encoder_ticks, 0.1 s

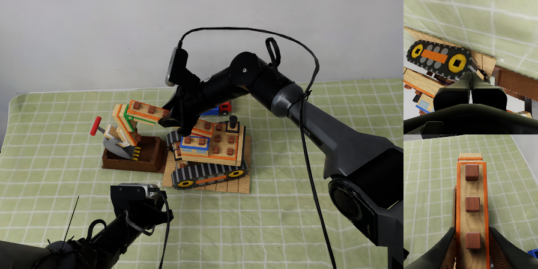R joints 31 123 -108 49 53 -68, 393 106 197, 8 77 -64, 99 -11 -1, 31. L joints -38 91 -9 -11 -46 -27, 258 128 66, 73 -41 -54, 21 89 -40, 0. Camera 13 -3 711, 54 5 -84, 1 -100 -5
2406,3445,815,2602,2649,1279,31,1620,3084,1942,1920,1528,1739,0

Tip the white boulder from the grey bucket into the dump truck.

2406,3445,815,2602,2649,1279,27,1584,3135,1909,1899,1520,1734,0
